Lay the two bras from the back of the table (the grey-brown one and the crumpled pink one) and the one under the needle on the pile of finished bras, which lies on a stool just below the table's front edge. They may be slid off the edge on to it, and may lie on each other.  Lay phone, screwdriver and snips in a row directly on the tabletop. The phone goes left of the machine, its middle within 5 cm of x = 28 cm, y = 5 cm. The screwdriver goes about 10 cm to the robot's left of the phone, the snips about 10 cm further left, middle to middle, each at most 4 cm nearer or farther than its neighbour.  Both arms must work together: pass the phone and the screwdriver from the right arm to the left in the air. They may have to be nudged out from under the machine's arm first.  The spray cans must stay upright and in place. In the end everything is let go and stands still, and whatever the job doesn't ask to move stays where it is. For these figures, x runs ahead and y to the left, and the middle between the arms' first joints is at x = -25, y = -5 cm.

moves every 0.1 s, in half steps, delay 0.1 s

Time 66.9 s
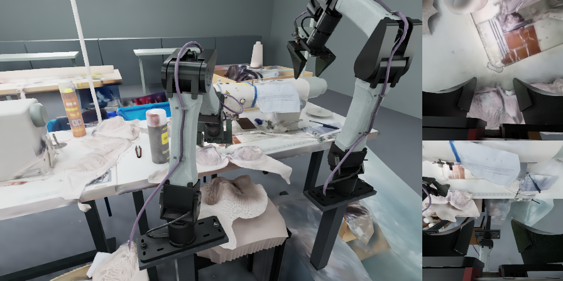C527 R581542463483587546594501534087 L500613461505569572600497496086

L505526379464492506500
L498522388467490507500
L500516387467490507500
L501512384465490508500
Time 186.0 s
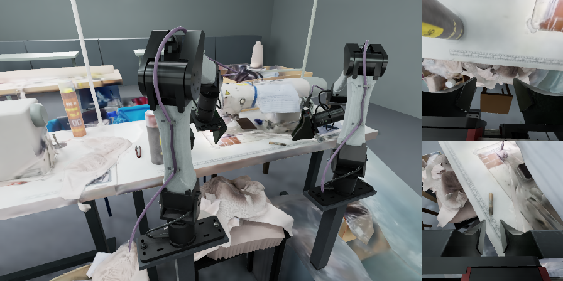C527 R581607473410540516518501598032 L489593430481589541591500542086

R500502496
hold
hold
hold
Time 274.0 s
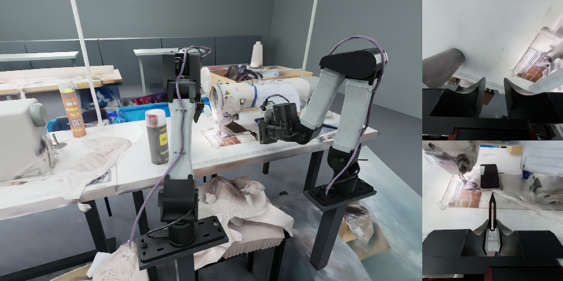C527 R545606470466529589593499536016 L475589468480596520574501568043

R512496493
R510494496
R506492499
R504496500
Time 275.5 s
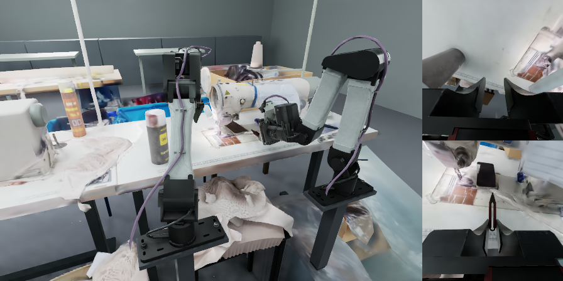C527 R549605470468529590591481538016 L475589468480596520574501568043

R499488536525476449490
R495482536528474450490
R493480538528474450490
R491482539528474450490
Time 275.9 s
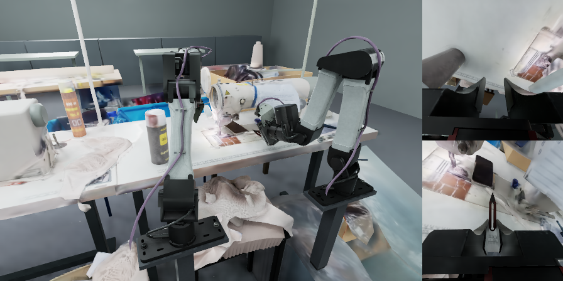C527 R552606473469529590580456542016 L475589468480596520574501568043

R491482539528474450490
R492480540528472450490
R491480539528472450490
R491480539528472450490
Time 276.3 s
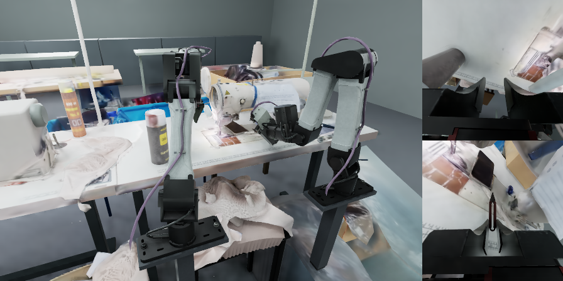C527 R553605476467529590562435543016 L475589468480596520574501568043

R490482537528472450490
R491482539528472450490
R491480539530472450490
R491480539530472450490
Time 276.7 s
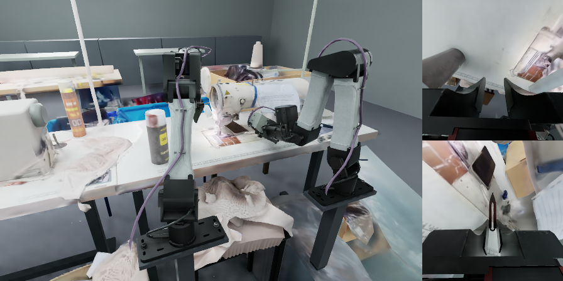C527 R555605480466529589539418542016 L475589468480596520574501568043

R490480537530472450490
R485480545529472451490
R482480551530472453490
R474486568529474463490
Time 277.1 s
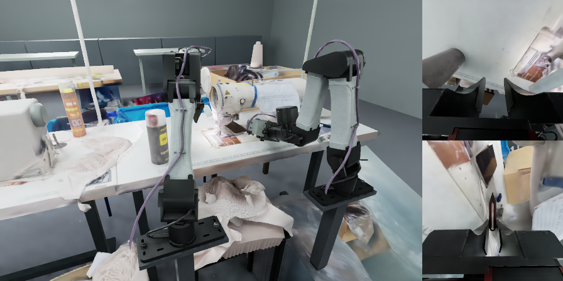C527 R556604484464529589515408536016 L475589468480596520574501568043

R466494581527476471490
R457498590525478480490
R454498592525480487490
R464494567521484492490
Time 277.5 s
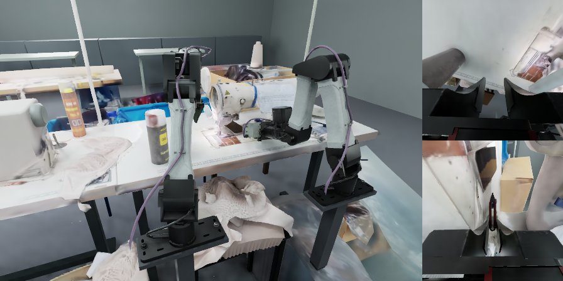C527 R553606496462526589499404528016 L475589468480596520574501568043

R468498558517486494490
R472498553516486495490
R472500557516486495490
R478502547514488496490
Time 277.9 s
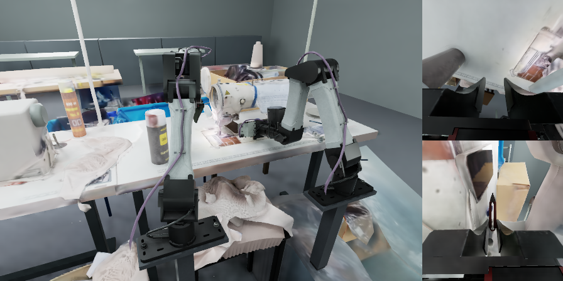C527 R549606503460522589496403522016 L475589468480596520574501568043

R479502539512488497490
R481502533510488496490
R482502532510490496490
R487502525510490496490
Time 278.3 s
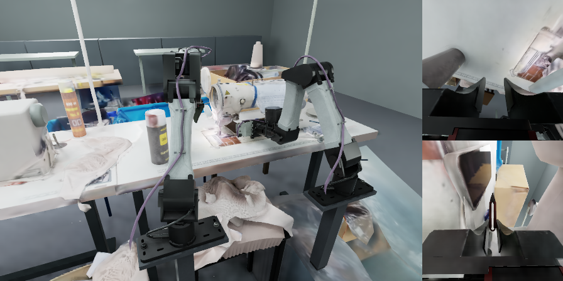C527 R547607509458519589495402519016 L475589468480596520574501568043

R489506516507492496490
R491508513505492497490
R491508513502492496490
R493512511497492495490
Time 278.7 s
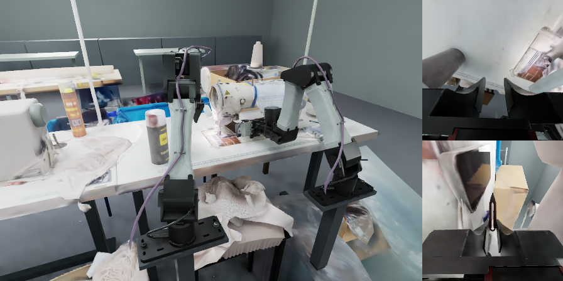C527 R547607511458518589494402517016 L475589468480596520574501568043

R492518510493492493490
R492526510487492491490
R492524510486492490490
R492518510489492490490
R492508510493492493490
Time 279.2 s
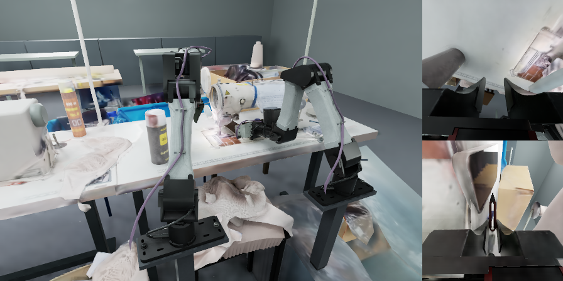C527 R547611510459524588491403523016 L475589468480596520574501568043

R491496513498492497490
R490488514501492497490
R491490513501492497490
R491490513501492497490
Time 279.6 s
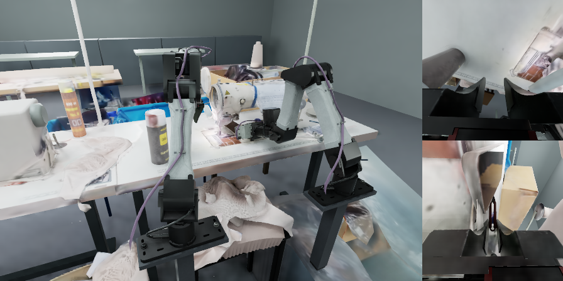C527 R547612510459527587489404525016 L475589468480596520574501568043

R492492510502494499490
R494492506
R495494503
R498496501
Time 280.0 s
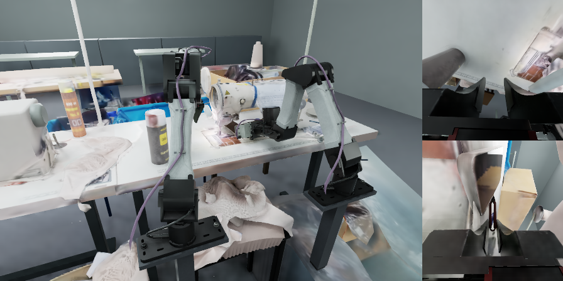C527 R546611512457528586488404525016 L475589468480596520574501568043

R499496503
R501496502
R501496502
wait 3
R496498498500496500490
R491498496500492500490
R495500489500486500490
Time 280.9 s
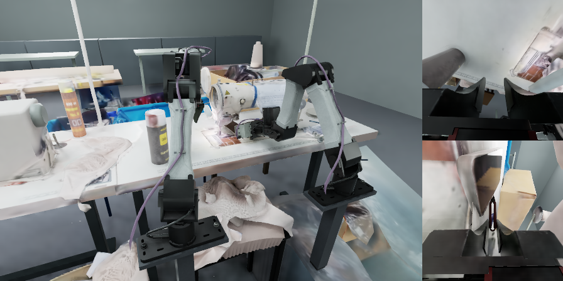C527 R546611512456528585488404525016 L475589468480596520574501567043

R504502483500480500490
R513506475500478500490
R516508466499476498490
R515506460500476500490
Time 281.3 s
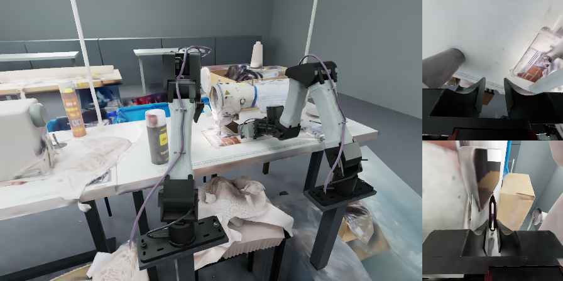C527 R548611511450528582486404524016 L475589468480596520574501567043

R511498458503476501490
R510496456504478502490
R511496453504480502490
R510496451506482501490
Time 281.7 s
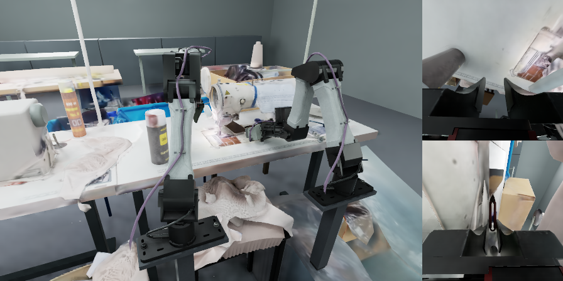C527 R552612506444529577484404525016 L475589468480596520574501567043

R510496451506484501490
R510496451506486501490
R511496453504488502490
R505494464504490502490
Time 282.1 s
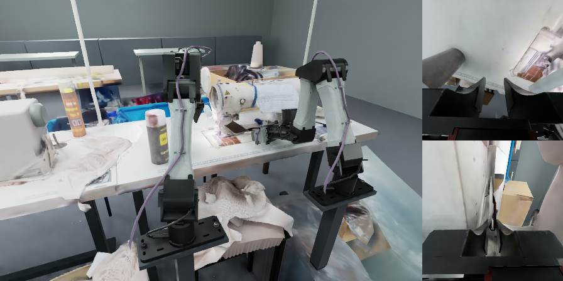C527 R555612501440529574483404523016 L475589468480596520574501567043

R503494467504492502490
R504496469504492502490
R506498468503492501490
R507498470503494501490
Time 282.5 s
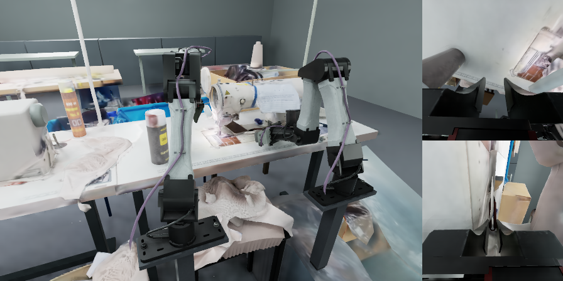C527 R557611497438528573483404523016 L475589468480596520574501567043

R504498472503494501490
R504498472503494501490
R505500471503494501490
R506500475
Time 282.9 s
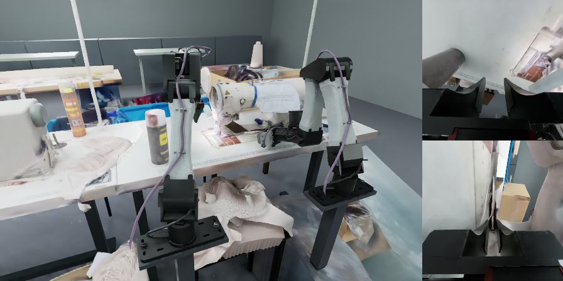C527 R558611495437528572483404522016 L475589468480596520574501567043

R502500480
R498498485
R497500483
R498502485
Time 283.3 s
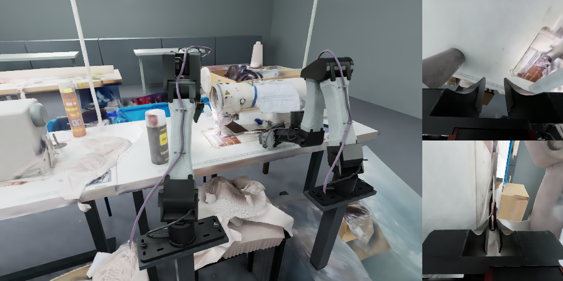C527 R558611494436527572483404521016 L475589468480596520574501567043

R497502488
R499500494
R500502496
R498504497
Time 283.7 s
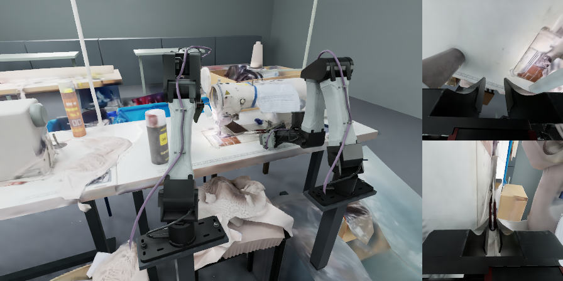C527 R558610492435526571483404520016 L475589468480596520574501567043

R499506498
R499506498
R499506498
R499506498
R502506499
R502506499
R502506499
R499506498
R502506499
R502506499
R502506499
R500504500
R500504500
R502504499
R500504500
R500504500
R500504500
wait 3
R502496499501504502490
R503488501502506503490
R504488514504512502490
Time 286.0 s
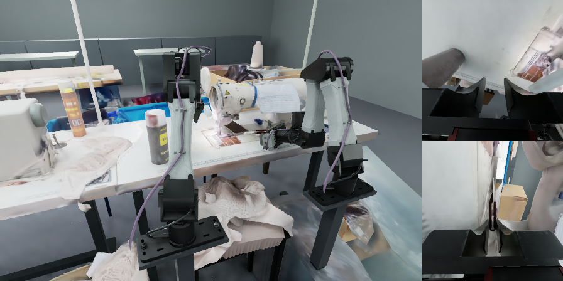C527 R558610492435526571483404520016 L475589468480596521574501567043

R505486527505520504490
R502488534504522502490
R503490538501522502490
R504492533500518500490
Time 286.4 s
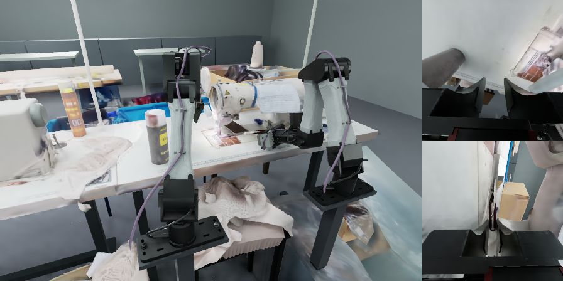C527 R558611492438527574483404521016 L475589468480596521574501567043

R506502525494516499490
R505506516493512500490
R503502512496508500490
R499496510497506502490
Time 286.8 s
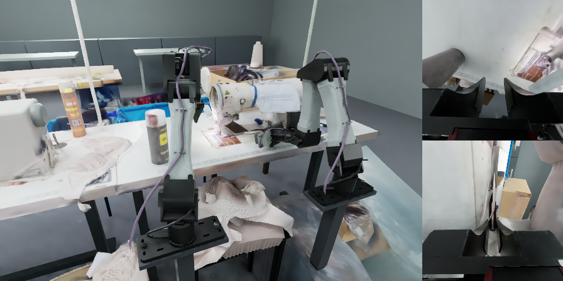C527 R558611495443528577483404522016 L475589468480596521574501567043

R496494509499506503490
R490494506499506503490
R486494504499506503490
R484496501499506503490
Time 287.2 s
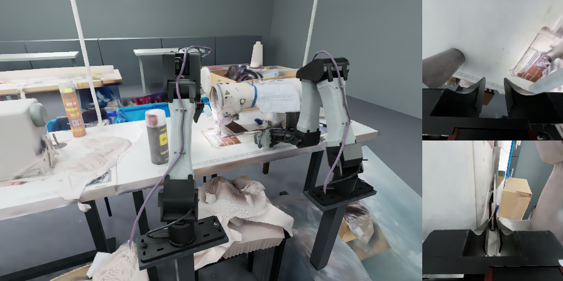C527 R557612495443529577482404523016 L475589468480596521574501567043

R485496498499508503490
R486496497498508504490
R484496493498508504490
R486498492498506504490
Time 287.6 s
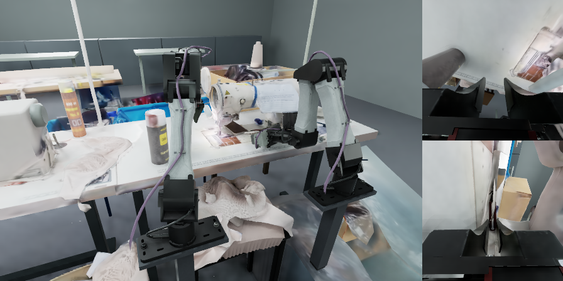C527 R556611495446529579482404523016 L475589468480596521574501567043

R485498491498504504490
R484498486498504504490
R484498486499504506490
R483498485
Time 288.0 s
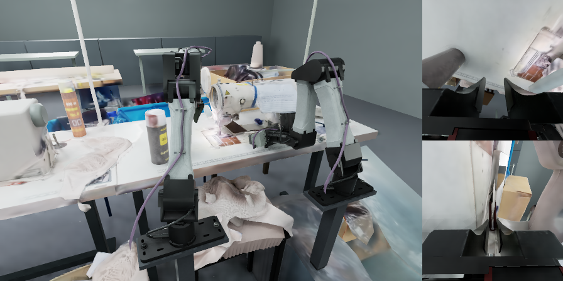C527 R554611494448529580483404523016 L475589468480596521574501567043

R488498489
R491498494
R494498494
R494498494
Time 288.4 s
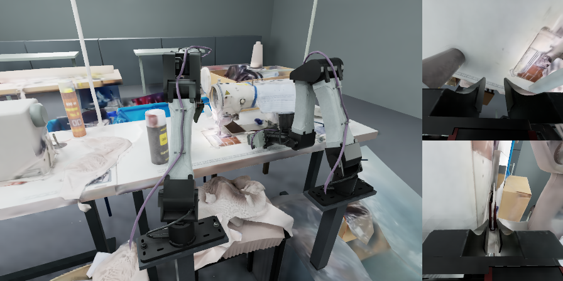C527 R553611493448529581483404523016 L475589468480596521574501567043

R494498494
R494498494
R493498497
R494498499
R497498499
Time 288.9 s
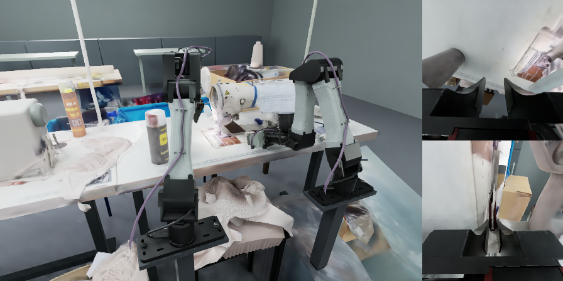C527 R553612492449529581484404524016 L475589468480596521574501567043

hold
hold
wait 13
R505498504
R510496508
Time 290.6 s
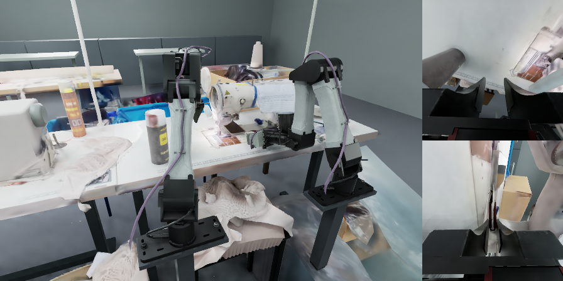C527 R553611492448528581485404524016 L475589468480596521574501567043

R511496521
R510498534
R503498550499504498490
R496502561498506497490
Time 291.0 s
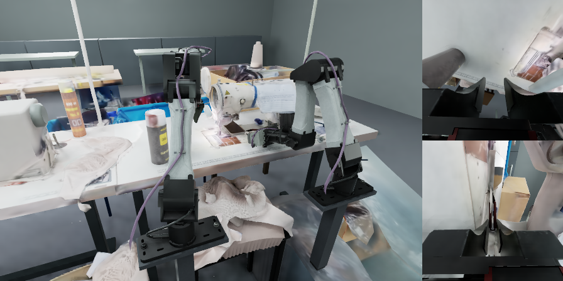C527 R552610494446526580487403522016 L475589468480596521574501567043

R491516560493506493490
R492526559490508492490
R493530556487508491490
R494530558487510491490
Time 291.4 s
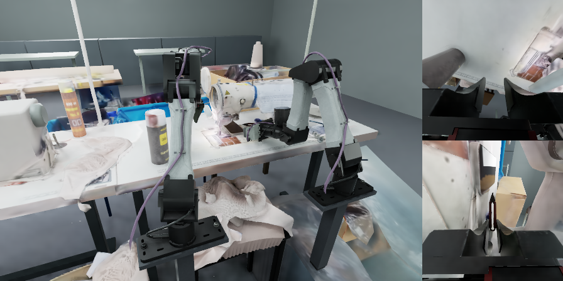C527 R549607504446522581488403519016 L475589468480596521574501567043

R500528549487510491490
R506528543487512491490
R509530525487510491490
R508528516490508492490
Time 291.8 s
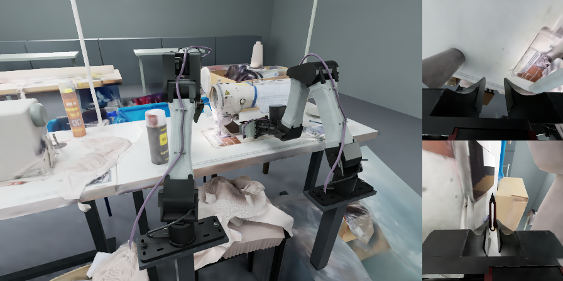C527 R546608510446523581488403520016 L475589468480596521574501567043

R503528508490506492490
R496524505491504494490
R500520500493496493490
R508518497494492494490
